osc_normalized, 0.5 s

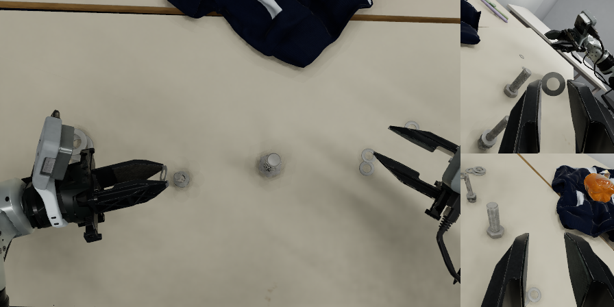R 319 -166 117, 53 81 -25, 85 -52 12, 26. L 291 90 129, 20 -98 -1, -74 -16 65, 18. Camera 241 10 683, 13 0 -99, -3 -100 0

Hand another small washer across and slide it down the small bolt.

[0.120, -0.265, -0.277, -0.284, 0.365, -0.230, 0.38, -0.066, 0.104, -0.233, 0.302, -0.359, 0.115, 1.00]
